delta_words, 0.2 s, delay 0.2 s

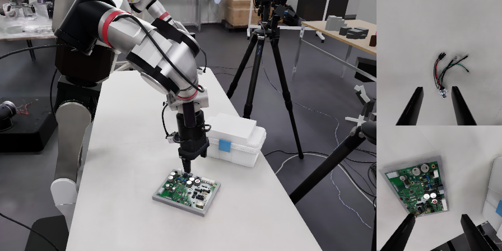R 29 641 831, 12 99 0, 60 -7 80, 85. L -26 634 1474, 4 100 1, 16 0 -99, 49. Camera 749, 0 51 86, 100 0 0

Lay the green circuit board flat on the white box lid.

R left 5 near 2 tipnear 2 ccw 4 tipright 1 open 1 L right 0 open 1
